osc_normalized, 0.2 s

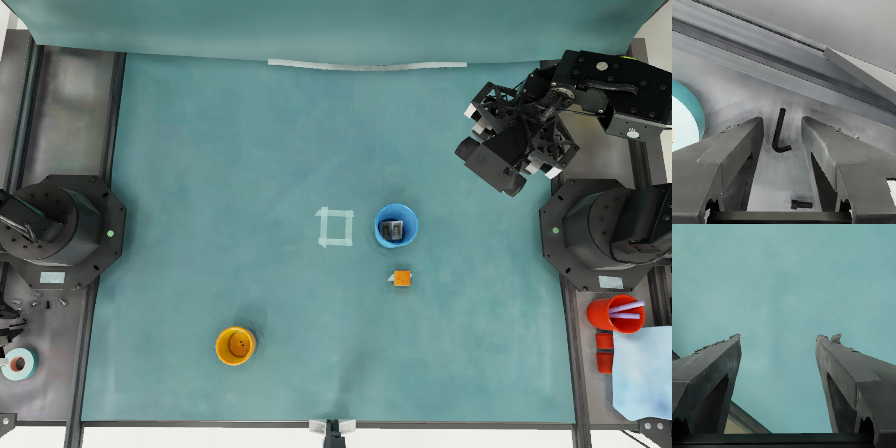R 107 -256 155, -2 -1 -100, 65 76 -2, 40. L -159 552 11, -2 2 -100, 93 37 -1, 20. Camera -146 3 788, 21 -1 -98, 1 -100 1

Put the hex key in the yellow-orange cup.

[0.000, 0.000, 0.000, 0.000, 0.000, 0.000, -0.21, -0.041, 0.020, 0.037, 0.022, 0.035, 0.011, 0.43]
